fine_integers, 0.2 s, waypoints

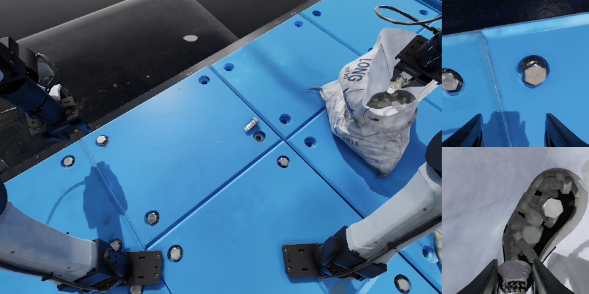R 402 -459 181, 19 -19 -96, -75 -66 -1, 27. L 328 376 87, -1 0 -100, 47 -88 0, 47. Camera 67 13 566, 40 -3 -92, -4 -100 2
40218,-45892,18131,27452,-12506,3875,2655,32758,37634,8702,-30445,-7665,174,4739

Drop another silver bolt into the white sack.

40004,-46090,13418,26080,-15315,2711,1524,32784,37642,8731,-30449,-7642,151,4826
